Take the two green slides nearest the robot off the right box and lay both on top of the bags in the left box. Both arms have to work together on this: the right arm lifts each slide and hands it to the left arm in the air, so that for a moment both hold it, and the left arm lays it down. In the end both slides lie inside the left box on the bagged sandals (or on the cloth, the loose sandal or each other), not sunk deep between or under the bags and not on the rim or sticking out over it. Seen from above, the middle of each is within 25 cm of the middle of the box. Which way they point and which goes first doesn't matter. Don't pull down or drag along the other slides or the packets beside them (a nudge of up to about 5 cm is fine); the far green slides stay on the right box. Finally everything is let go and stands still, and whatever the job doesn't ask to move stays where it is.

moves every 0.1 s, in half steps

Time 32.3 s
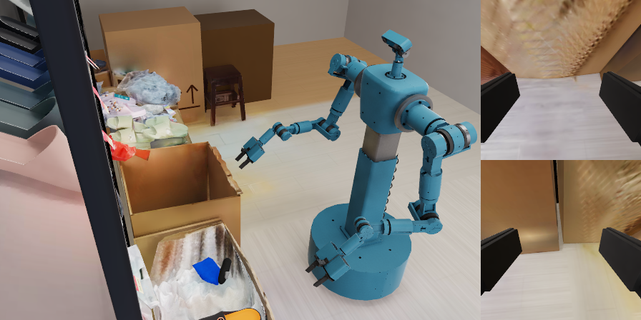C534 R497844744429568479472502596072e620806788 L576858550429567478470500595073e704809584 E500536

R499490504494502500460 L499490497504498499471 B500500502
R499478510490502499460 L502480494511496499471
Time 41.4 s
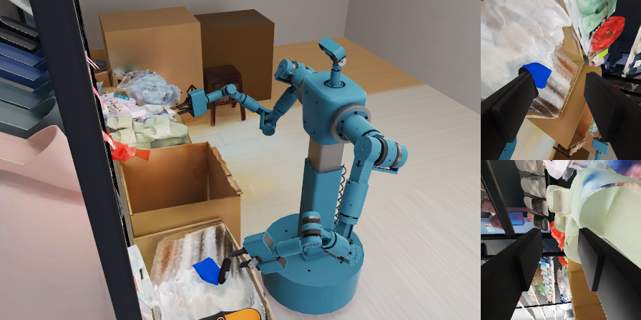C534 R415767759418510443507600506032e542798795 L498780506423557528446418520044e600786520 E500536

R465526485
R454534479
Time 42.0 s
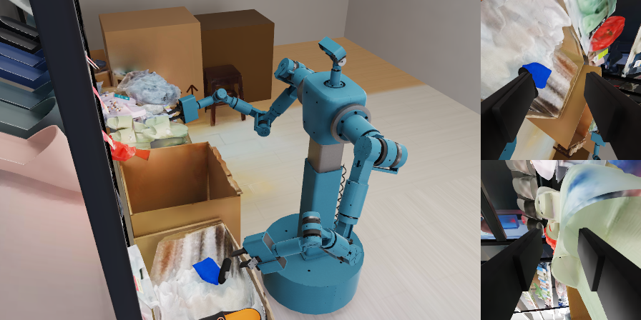C534 R402774755418510443507600506032e533796790 L498780506423557528446418520044e600786520 E500536

R467504492
R473502493
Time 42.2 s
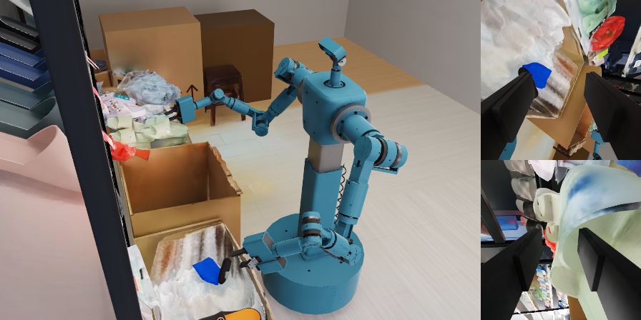C534 R398775754418510443507600506032e530796789 L498780506423557528446418520044e600786520 E500536

R487500496
hold
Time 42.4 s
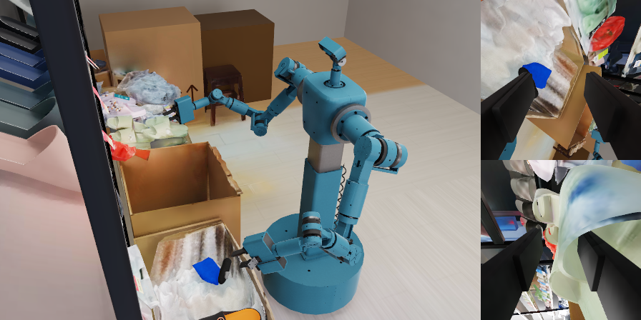C534 R397775753418510443507600506032e529795788 L498780506423557528446418520044e600786520 E500536

hold
hold
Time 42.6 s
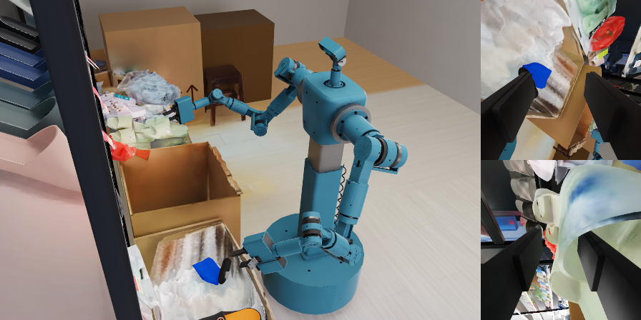C534 R397775753418510443507600506032e529795788 L498780506423557528446418520044e600786520 E500536

R500502500501500498468
R500500500501500498468
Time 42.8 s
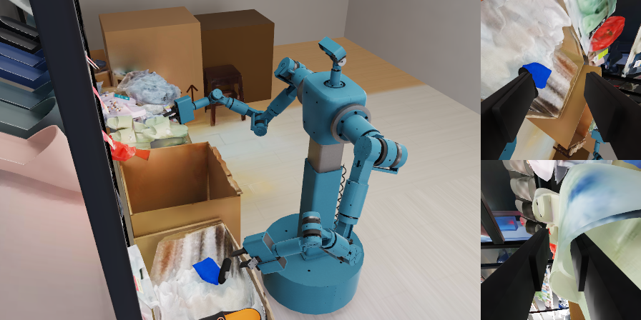C534 R397775753418510443508600506014e529795788 L498780506423557528446418520044e600786520 E500536

R500500500500500500481
R500500500500500500492
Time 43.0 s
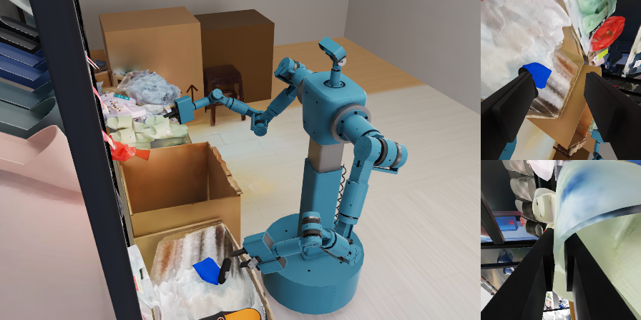C534 R397775753418510443508600506007e529795788 L498780506423557528446418520044e600786520 E500536

R500500500502500501493
R500500500502500501494
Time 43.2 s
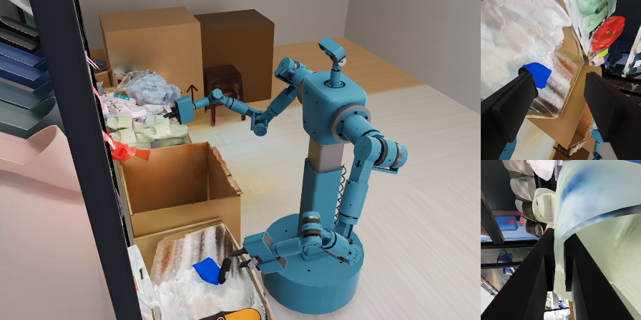C534 R397775753418510443508600506006e529795788 L498780506423557528446418520044e600786520 E500536

R500500500500500500494
R502486501 L498494514501500503500
R506470502 L495490530503502505500
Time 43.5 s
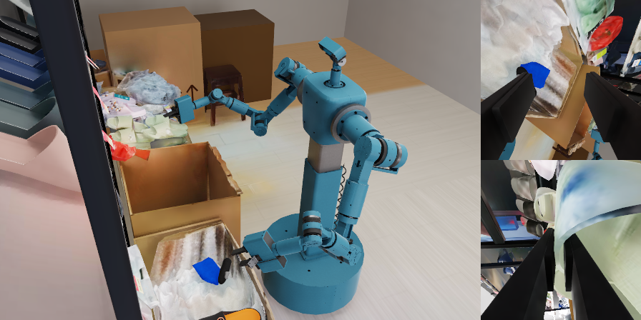C534 R398773753418510443508600506006e529795788 L498779508423556529447417520044e599787521 E500536

R511440504 L491486554504504508500
R517420505 L489480574505506510500
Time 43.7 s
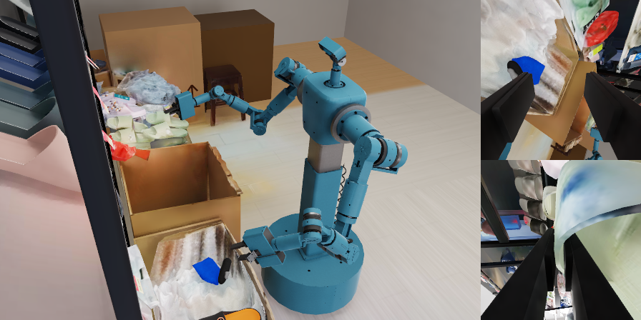C534 R399766753419510443508599506006e527794789 L497777514421553531450415519044e598789525 E500536

R521412498 L488476582506508513500
R524408491502498501495 L488476584506506513500
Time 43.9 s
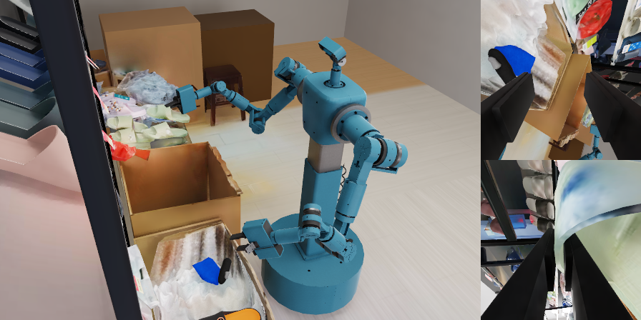C534 R402756752419510443508599506006e525792791 L496774523420548534455413518044e597791530 E500536

R530426457503492497495 L488478584507506511500e475524564
R538444428504488495495 L488478584506508513500e389506658
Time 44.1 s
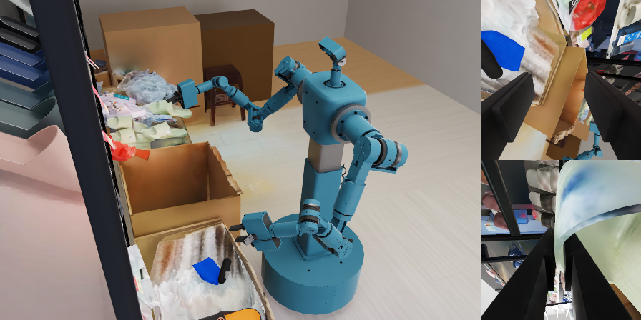C534 R405749747421513440510599508005e522790791 L495773532419545537459411518044e590792541 E500536

R541470406504486495495 L485474586508506513500
R541490392504484493495 L479460592514506515500
